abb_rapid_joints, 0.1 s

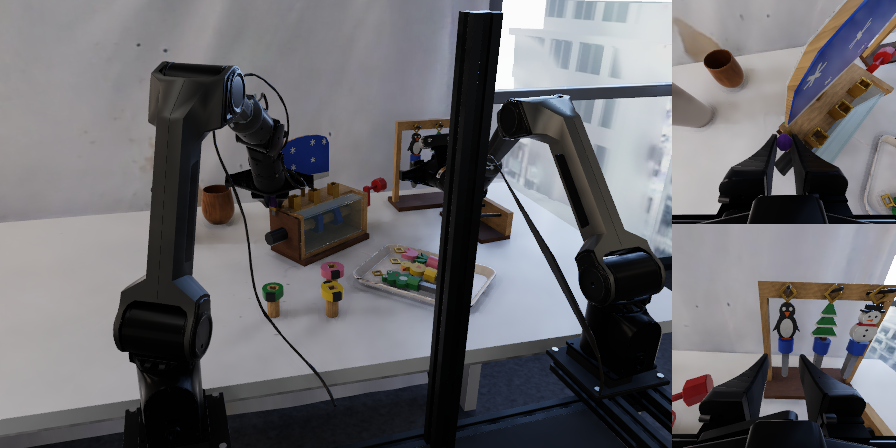R joints -2 135 -79 3 -46 -2, 622 -249 127, 99 4 -10, 5 -100 1, 39. L joints -27 111 -77 14 21 -23, 475 119 126, 61 -14 -78, -23 -97 -1, 18. Camera -578 232 528, 90 -20 -40, -22 -98 0
T_ROB_R: MoveAbsJ [-2.1,134.9,-78.7,3.5,-45.9,-2.4], vmax, fine, tool0;
T_ROB_R: g_MoveTo 38.6;
T_ROB_L: MoveAbsJ [-26.9,111.1,-77.0,14.0,21.1,-23.4], vmax, fine, tool0;
T_ROB_L: g_MoveTo 17.8;

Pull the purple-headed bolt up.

T_ROB_R: g_MoveTo 39.0;
T_ROB_L: MoveAbsJ [-26.7,110.3,-77.6,12.5,21.6,-21.5], vmax, fine, tool0;
T_ROB_L: g_MoveTo 0.0;
